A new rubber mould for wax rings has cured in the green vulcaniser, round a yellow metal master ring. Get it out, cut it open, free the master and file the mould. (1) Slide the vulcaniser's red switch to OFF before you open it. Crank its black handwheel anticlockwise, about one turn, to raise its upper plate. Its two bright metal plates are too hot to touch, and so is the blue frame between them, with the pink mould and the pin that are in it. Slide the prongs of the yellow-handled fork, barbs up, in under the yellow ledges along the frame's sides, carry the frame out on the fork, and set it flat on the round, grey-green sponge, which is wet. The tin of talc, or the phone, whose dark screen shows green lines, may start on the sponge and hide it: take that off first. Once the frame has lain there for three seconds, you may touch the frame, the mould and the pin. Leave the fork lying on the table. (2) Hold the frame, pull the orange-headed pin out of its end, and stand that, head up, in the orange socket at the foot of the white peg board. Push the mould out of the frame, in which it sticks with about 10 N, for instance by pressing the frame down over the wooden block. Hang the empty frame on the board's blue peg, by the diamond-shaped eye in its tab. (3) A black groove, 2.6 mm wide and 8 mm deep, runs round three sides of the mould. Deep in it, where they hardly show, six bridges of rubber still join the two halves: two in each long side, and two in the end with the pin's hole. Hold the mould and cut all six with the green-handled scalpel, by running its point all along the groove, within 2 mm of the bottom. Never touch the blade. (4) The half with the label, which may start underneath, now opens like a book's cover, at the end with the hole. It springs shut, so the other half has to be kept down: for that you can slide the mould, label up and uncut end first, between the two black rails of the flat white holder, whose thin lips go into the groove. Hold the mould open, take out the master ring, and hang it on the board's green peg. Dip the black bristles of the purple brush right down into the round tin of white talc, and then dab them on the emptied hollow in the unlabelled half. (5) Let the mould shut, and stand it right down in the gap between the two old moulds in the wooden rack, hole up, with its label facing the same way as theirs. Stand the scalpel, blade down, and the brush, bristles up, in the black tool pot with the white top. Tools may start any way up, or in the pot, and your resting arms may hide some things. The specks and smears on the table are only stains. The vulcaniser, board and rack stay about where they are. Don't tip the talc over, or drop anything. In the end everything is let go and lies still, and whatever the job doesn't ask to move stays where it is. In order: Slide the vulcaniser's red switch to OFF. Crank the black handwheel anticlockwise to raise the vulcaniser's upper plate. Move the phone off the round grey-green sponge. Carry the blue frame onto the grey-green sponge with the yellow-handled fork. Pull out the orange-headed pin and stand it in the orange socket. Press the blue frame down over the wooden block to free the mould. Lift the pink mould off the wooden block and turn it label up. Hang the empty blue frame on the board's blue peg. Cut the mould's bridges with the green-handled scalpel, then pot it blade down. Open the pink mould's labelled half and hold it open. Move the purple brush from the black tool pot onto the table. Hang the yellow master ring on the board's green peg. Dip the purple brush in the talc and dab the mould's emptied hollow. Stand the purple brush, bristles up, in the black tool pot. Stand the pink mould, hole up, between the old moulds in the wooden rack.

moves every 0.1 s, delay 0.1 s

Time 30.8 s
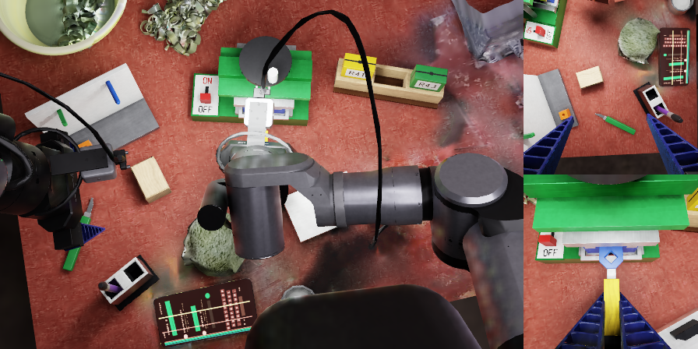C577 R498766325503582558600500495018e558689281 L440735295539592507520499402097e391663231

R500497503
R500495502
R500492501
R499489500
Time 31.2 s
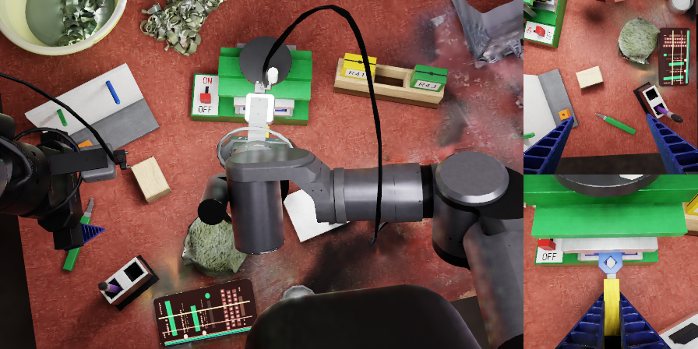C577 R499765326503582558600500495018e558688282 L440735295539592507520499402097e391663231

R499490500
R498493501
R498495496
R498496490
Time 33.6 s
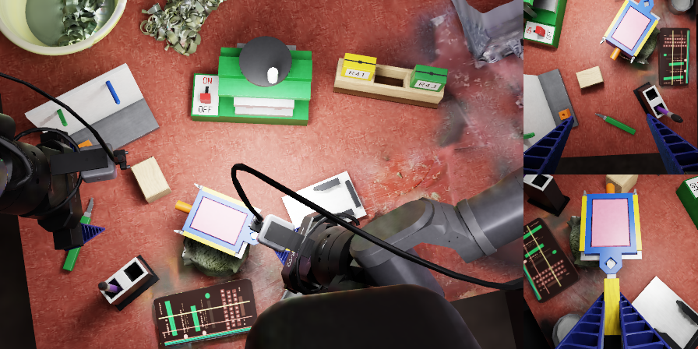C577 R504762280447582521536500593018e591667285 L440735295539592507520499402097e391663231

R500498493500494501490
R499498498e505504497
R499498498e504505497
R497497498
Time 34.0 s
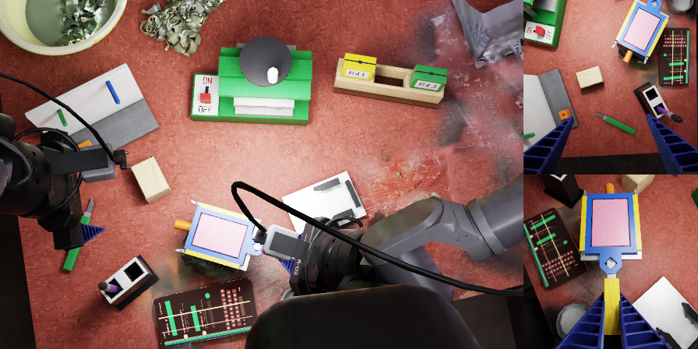C577 R505762277445582516529500596018e593666284 L440735295539592507520499402097e391663231

R497497499
R497497499
R497498499
R498499500
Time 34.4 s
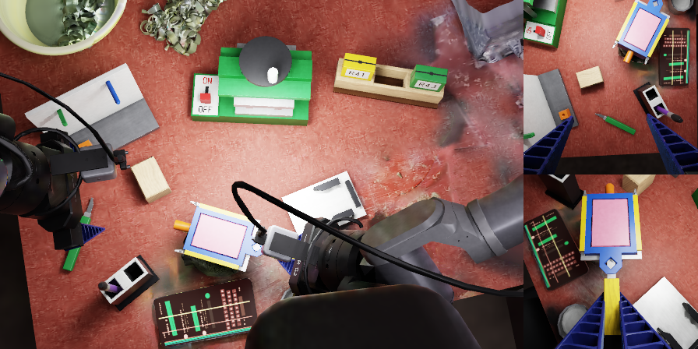C577 R505761277445582516529500596018e594666284 L440735295539592507520499402097e391663231

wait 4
R500502500
R500504501
R501508501500499500490
R501511501e509516492
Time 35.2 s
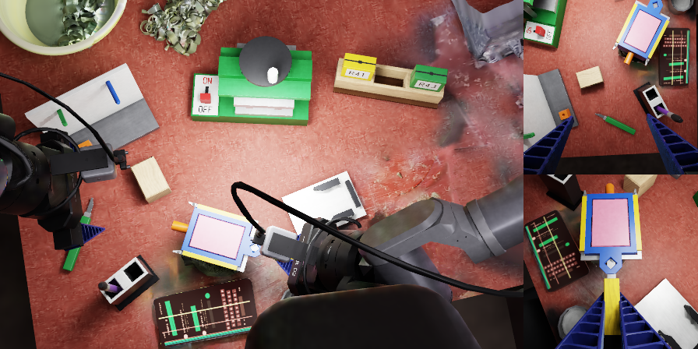C577 R504762277444581516528500596018e594667284 L440735295539592507520499402097e391663231

R502510501500500500490e510518490
R502507501
R502507502
R501508501
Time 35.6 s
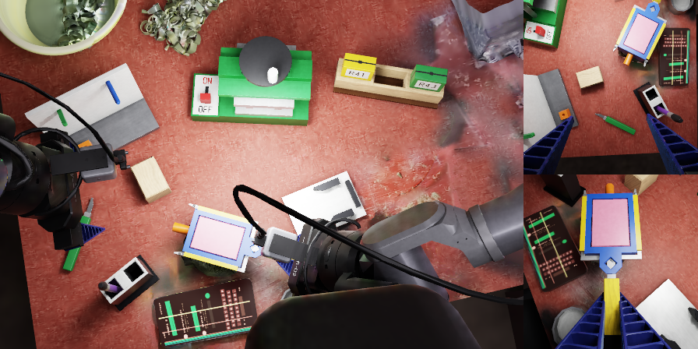C577 R504765277444581516527500596018e596672281 L440735295539592507520499402097e391663231

R501507500
R502507500e504510494
R502507500e505511493
R503505500
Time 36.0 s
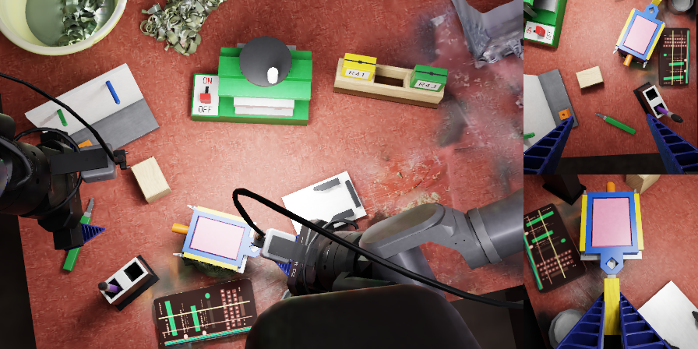C577 R504767277443581516526500596018e596675280 L440735295539592507520499402097e391663231

R503503500
R503502500
R502502501
R502502501
R502501500
R502501500
hold
R507501498
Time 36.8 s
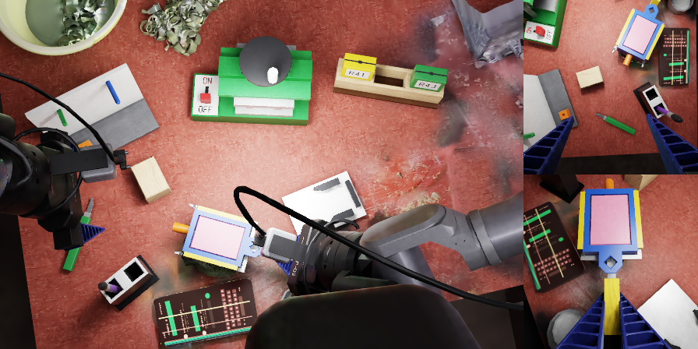C577 R504768278444581516527500596018e598676279 L440735295539592507520499402097e391663231

R512501496
R524500491
R533499488
R538500486
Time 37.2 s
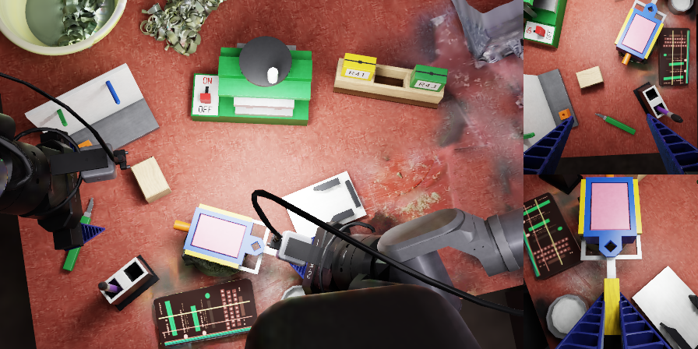C577 R512768276444581516528500596018e604674276 L440735295539592507520499402097e391663231

R538500485e535490472
R539500485e534488469
R537499486
R536498488 L502501499498496500500
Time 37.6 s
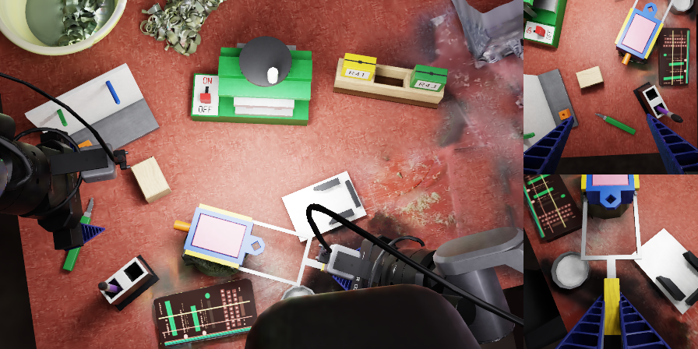C577 R529768271444581516527500596018e617669265 L440735295539592507520499402097e391663231

R536500487 L503503499496493499500
R540501503500510500490 L505506498493486498492
R545503518500519500490 L507508497491479497492
R551504529500523500490 L508509497491477496490e502511499
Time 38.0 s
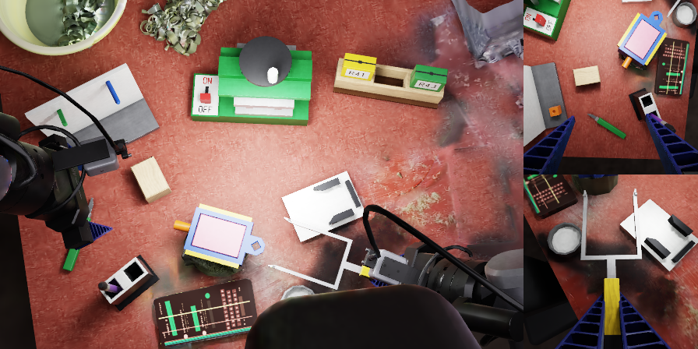C577 R545768271446581522537500593018e626661254 L441736295540592506536491407092e391665231

R554505532500526500490 L508511496490476496494e502513498
R556505535501527499490 L509510496489476496491
R556505534500526499490 L509510497490476496493
R551508531500524499490 L508511497490476496490
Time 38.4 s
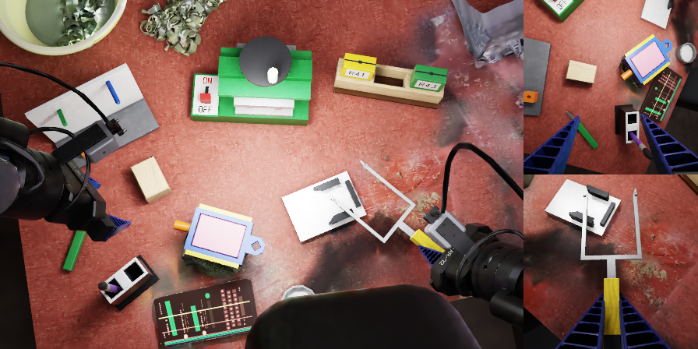C577 R567770285458581540569500572018e631657244 L445740294543590507566475429080e392668231

R546511529501522499490 L508511496489477497493
R526516517501512499490 L508511496489476497491
R510519506500503499490 L508511496490476496494
R501514501 L509511495490477496491
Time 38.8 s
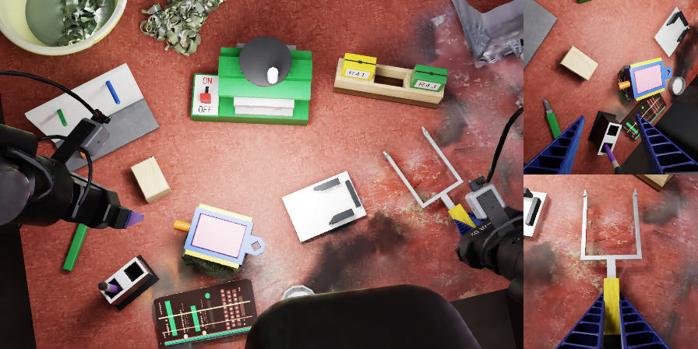C577 R582776294470581550585499553018e632659242 L448745292544589509585462463068e392671230

R501509500 L509511496489476496493
R499504499500500500523 L509511496489476496491e502512494
R499501500500500501523 L508511496490476496494e502512493
R500500501500500500518 L509509496490476496491
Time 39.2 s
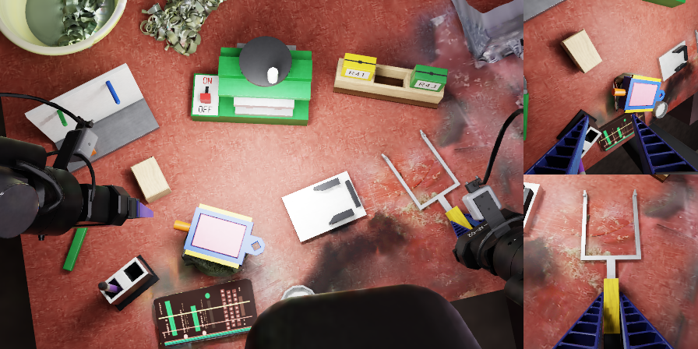C577 R582779294470582549585499553029e631662242 L451749291546588512589454502057e392674228

L509509497490476496493
R502493495 L509510496490477496493
R505485490 L509511495489477496500
R505479487 L509511496489476496495
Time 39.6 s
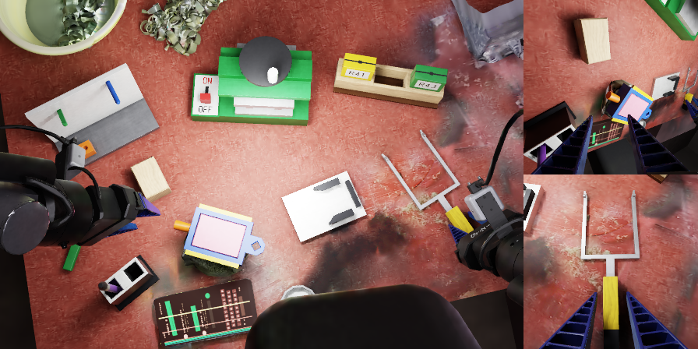C577 R583777293470582549585499553039e632660241 L455753290546587515578452541047e393677225

R503478486500499501500 L509511496490476496500
R489485489501496502506 L509511495490477496500
R476492493502494503506 L509510495489477496500
R454494495503490505516 L509510495489477496500e504514492
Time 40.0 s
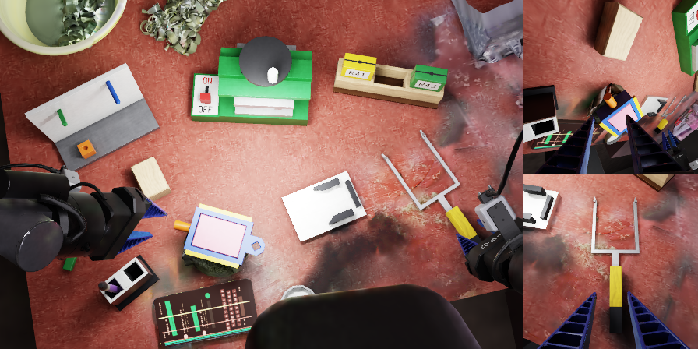C577 R582770288467581549583499556043e633654239 L458758289545587518554457573043e393680223

R439494495504487506513 L509510495490477497500e505515491
R432493495504486507519 L507507496493484498500
R434494495504486507513 L505503498496491498500
R434494495505486507519 L502501500499495499500
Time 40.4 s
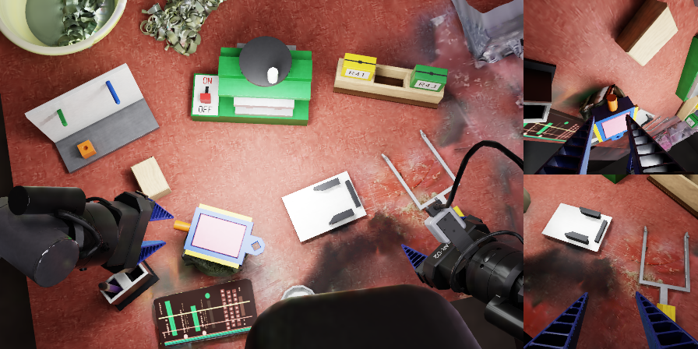C577 R558768286452575546571502571066e631662242 L461761287543588519529466590043e395684220

R434494494504486507513
R434494494504486507518
R435494495505485506513
R437495495504485506515
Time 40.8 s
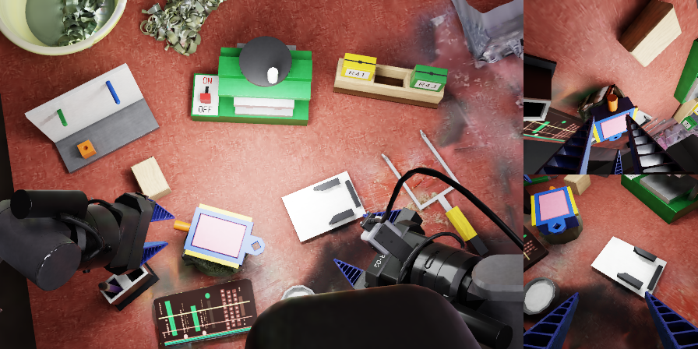C577 R530765284436566539554503584089e625674250 L461762287543588520526466590043e395684220

R437495496504486506509
R439495496505486506506
R440496495505486506500
R457498497503490504500e472511524
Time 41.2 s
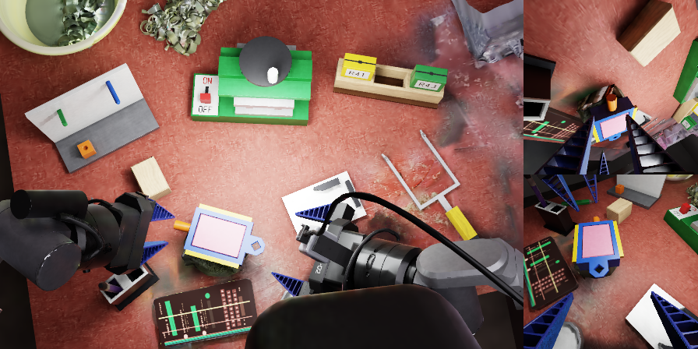C577 R503763281423557528535501594102e614684260 L461761287543588520526466590043e395684220

R473499498502494502500e480504518
R488500500501497500500
R497500500
hold
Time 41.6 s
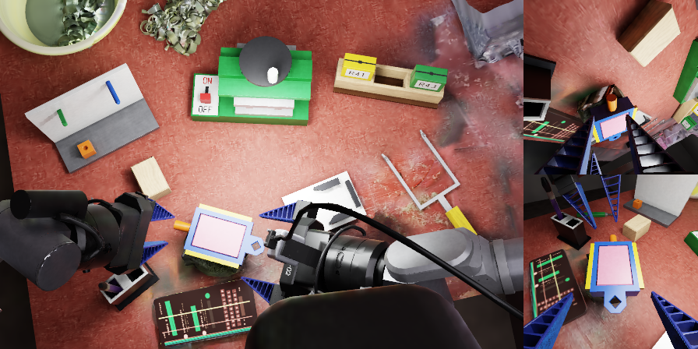C577 R493762280419554523527500596102e606687266 L461761287543588520526466590043e395684220

hold
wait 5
R496503502
R493505504
R488508505500500501500
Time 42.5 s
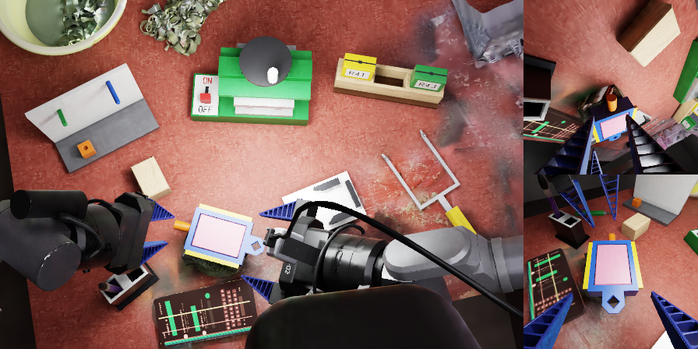C577 R493763281419555523528500596102e605688267 L461761287543588520526466590043e395684220

R486509505
R487507505
R489505504
R491504503
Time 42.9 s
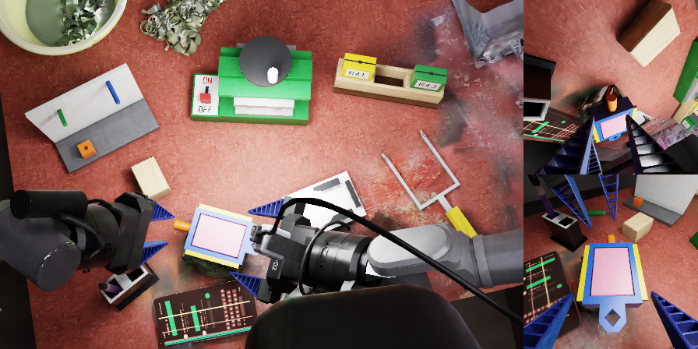C577 R488766283419554523528500596102e601691268 L461761287543588520526466590043e395684220

R492504502
R493503502
R493502502
R493502502
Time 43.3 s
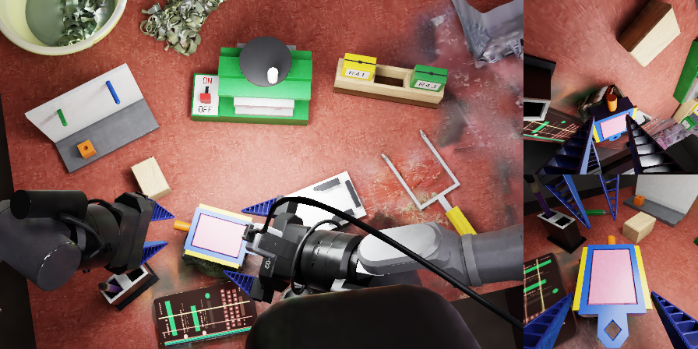C577 R485769284419554523528500596102e598693268 L461761287543588520526466590043e395684220

R493502502
R495501502
R497499501500499501460
R498498500500499501460
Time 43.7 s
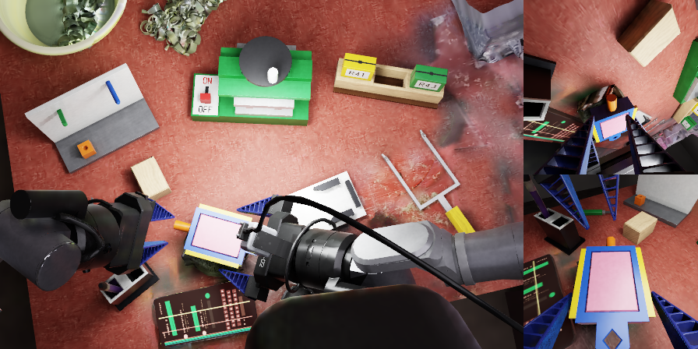C577 R484770284419554523527500596095e596694269 L461761287543588520526466590043e395684220

R499499501500500501460
R499499501500500501460
R500499501500500500460
R500499501500500500460
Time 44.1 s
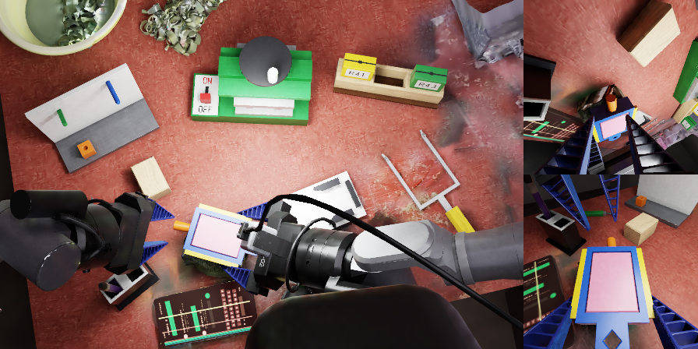C577 R483769284419554522527501596086e596694268 L461761287543588520526466590043e395684220

hold
hold
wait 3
L503505502
L506509505499500501500
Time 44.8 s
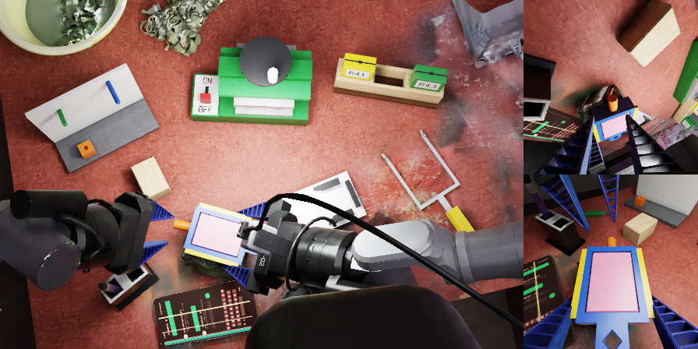C577 R483769284419554522527501596086e596694269 L461762287543588520526466590043e395685220

L511515506
L512520507
L510517503
L506511503
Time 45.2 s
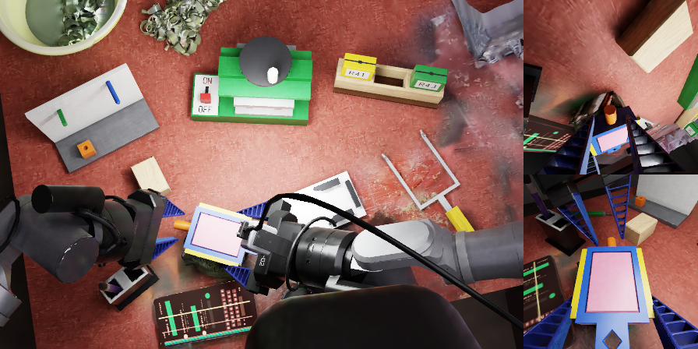C577 R483769284419554522527501596086e596694269 L465768290542588520526467591043e398690223

L503505502499501500460
L502501501499501500460
L501500500500500500472
L501501499500500500485
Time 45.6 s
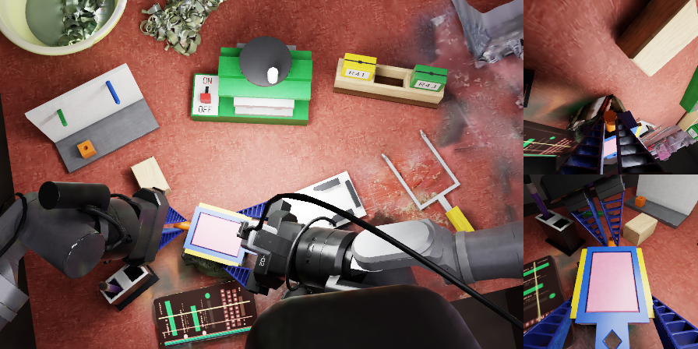C577 R483769284419554522527501596086e596694269 L466770290542589519527468591015e400691224

L501500499500500500485
L501500499500500500485
L499500500
L497500501
L486500504
L476500507
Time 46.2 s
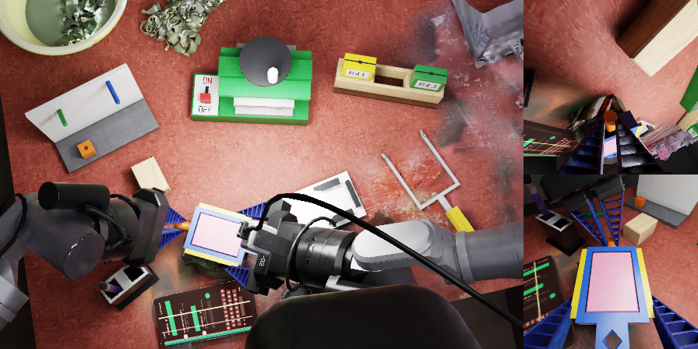C577 R483769284419554522527501596086e596694269 L465770290543588519527468591015e400691224

L474501509
L480501507
R500500500500500500518 L485498507502500504490
R500500500500500500518 L488496508503501508490
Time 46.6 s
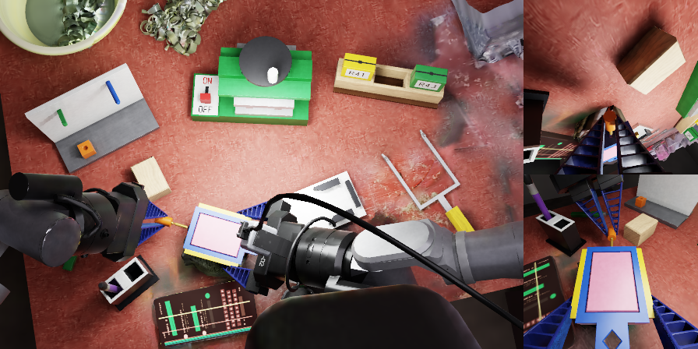C577 R483769284418553522527501596086e596694269 L457770293541589519527468591015e398689224

R500500500500500500515 L487491513506502515490
L482489518509503521490e501497510
R508495498 L482487521511505524490e504501512
R516490496 L483487521511504524490
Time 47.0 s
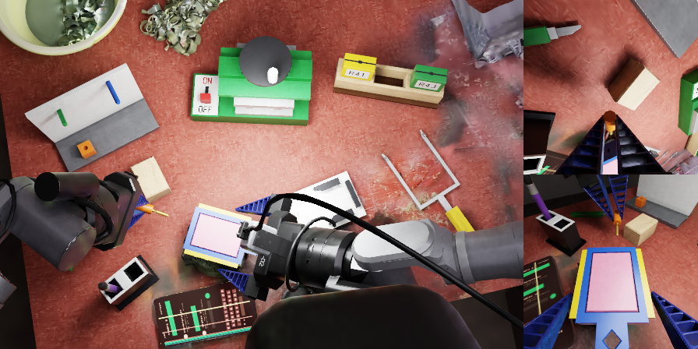C577 R484769284418553522527501596102e598693268 L448767299518594528538468587015e398687227

R529484494 L483488521511504524490
R537480494 L482490521511504525490
R550483504 L482492520511504525490
R560488513 L482493520510504524490
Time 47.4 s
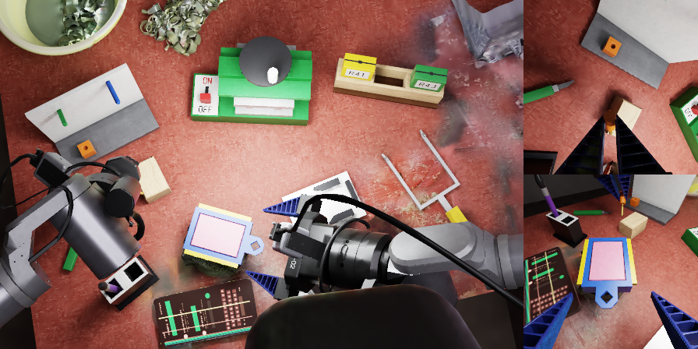C577 R497762283418553522527501596102e609685264 L439763308484589543554471579015e402689234

R567492519 L482495520510503524490
R566492519 L480496521511503525490e519517510
R565493521 L480499519510503525490e520518507
R564493520 L479501518509503525490
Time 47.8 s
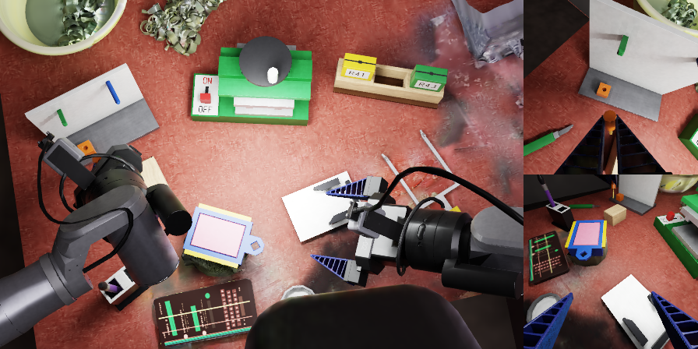C577 R523758290418553521526502597102e624673253 L430760318457569558567482572015e409695239

R548496515 L479502518509503525490
R532498511 L479502518510502524490
R514499505 L484502513507501517490
R506500503 L489501508504501512490
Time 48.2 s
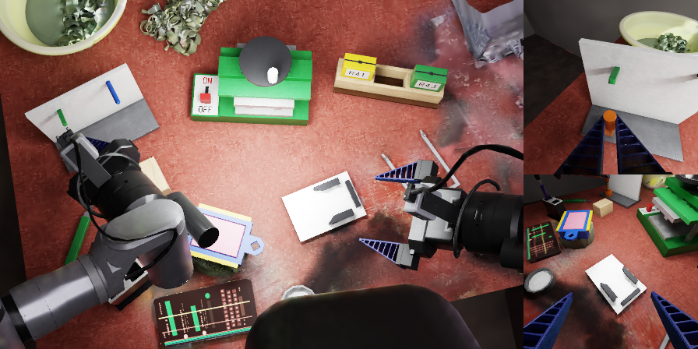C577 R540756295418553522527501596102e629667246 L422760325440543567573496568015e417700242

L495499505503501506490
L499501502
L500499501
L500499501
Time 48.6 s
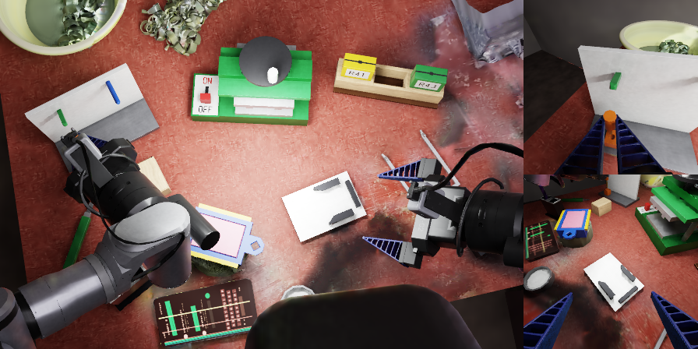C577 R541756295418553522527501596102e629666246 L420761326437536569574500567015e419702243

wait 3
L502502500
L503504500
L503504499
L501504499
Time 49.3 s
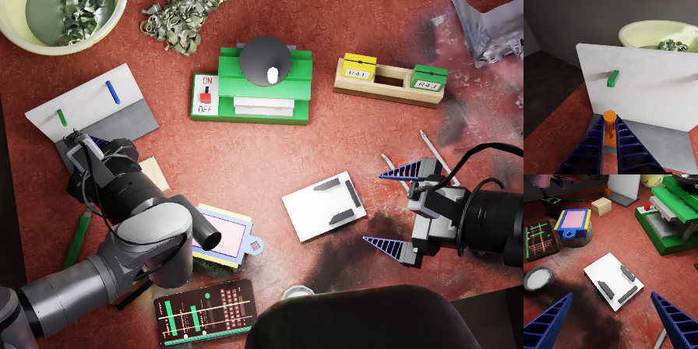C577 R541756295418553522527501596102e629666246 L421761327437536569574500567015e420702243

L501506500
L501508499
L500506499
L500506498
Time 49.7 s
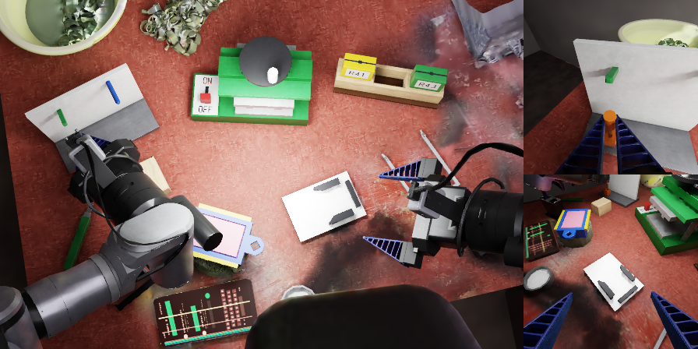C577 R541756295418553522527501596102e629666246 L421762327437535569574500567015e421703243

L501507498
L501507498
L502506497
L502504498
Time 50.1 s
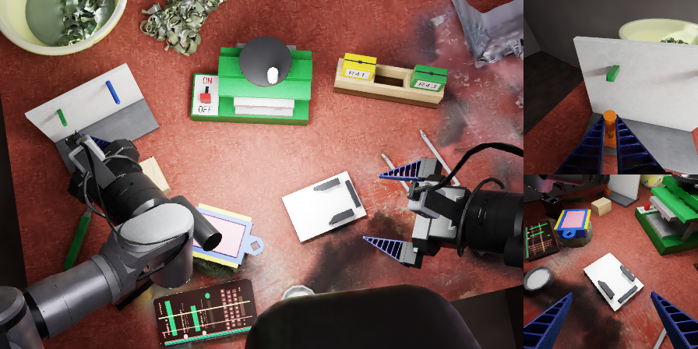C577 R541756295418553522527501596102e629666246 L420763327437535569574500567015e421703243

L501502499
L502502499
L501502499
L501502499
L501501499
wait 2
L501503500
L501506500
L500507500
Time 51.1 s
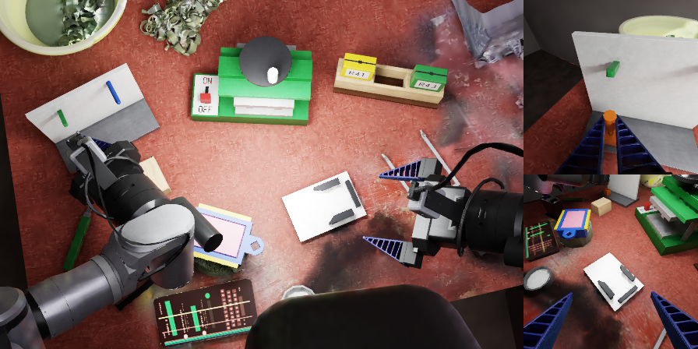C577 R541756295418553522527501596102e629666246 L421765327437536569574500568015e422703243

L500506500
L500503500499500500520
L500501500499500500520
L500499501500500500516
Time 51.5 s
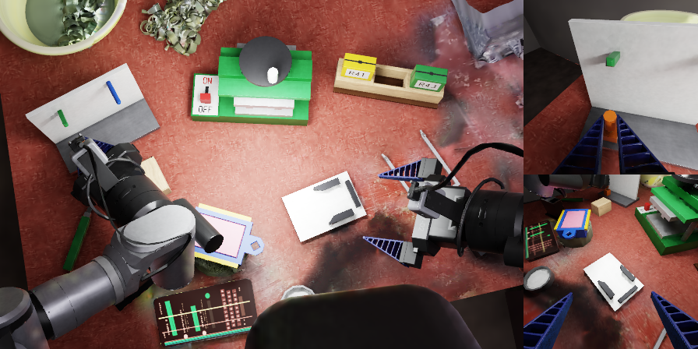C577 R541756295418553522527501596102e629666246 L421767326437537569574500567025e422704243

L498497502
L498497502
L498498501
L498498501
L504495494
